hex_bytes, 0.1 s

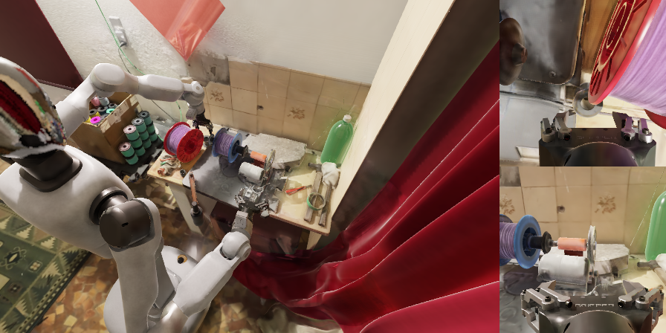R 27 910 575, 27 25 93, 96 0 -28, 102. L -253 978 1001, 4 99 12, -97 0 26, 69. Camera 1062, 0 79 62, 100 0 0

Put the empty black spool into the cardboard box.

8008008008008008000008177FF86B7F880680658E
